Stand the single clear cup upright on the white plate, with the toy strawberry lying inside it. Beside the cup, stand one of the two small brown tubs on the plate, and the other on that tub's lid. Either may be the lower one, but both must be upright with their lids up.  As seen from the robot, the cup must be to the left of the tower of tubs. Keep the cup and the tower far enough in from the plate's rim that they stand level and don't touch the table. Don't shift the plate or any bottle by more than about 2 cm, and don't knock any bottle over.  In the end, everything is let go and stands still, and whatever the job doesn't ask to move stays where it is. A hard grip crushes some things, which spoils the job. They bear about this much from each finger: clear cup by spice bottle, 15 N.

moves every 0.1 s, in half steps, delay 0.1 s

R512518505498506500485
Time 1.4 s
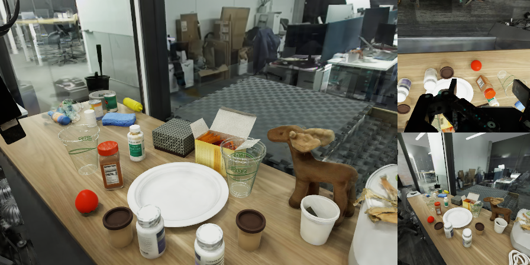C527 R436538327496596529427478565083e366443219

R524536511494512502485
R549576522486536503489
R573612531476558505500
R590636538466576506500
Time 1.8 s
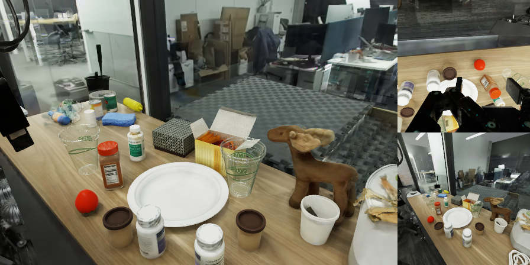C527 R440544328499597526437479574068e371439227

R600648543460584508500
R604646549461582510500
R602644555465576510500
R590626550474556509500
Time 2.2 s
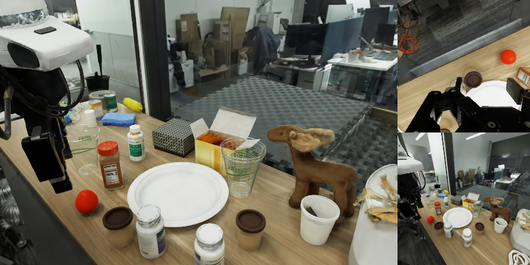C527 R452564332502600507472493596068e386435250

R576608546482538505500
R554580535490522504500
R535558524496512502500
R521530513
